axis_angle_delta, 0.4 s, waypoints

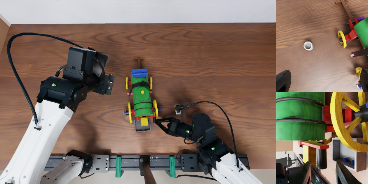R 164 -60 111, 36 83 -42, 3 -46 -89, 25. L 308 165 246, 53 -13 -84, -31 -95 -5, 80. Camera 56 27 794, 34 0 -94, 0 -100 0

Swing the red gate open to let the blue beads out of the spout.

right position: -0.1 -0.3 0.3; rotation: -0.69 -0.56 0.46 0.8; gripper: 2.4
left position: -0.3 6.5 -0.8; rotation: -0.25 0.17 0.95 8.7; gripper: 8.0
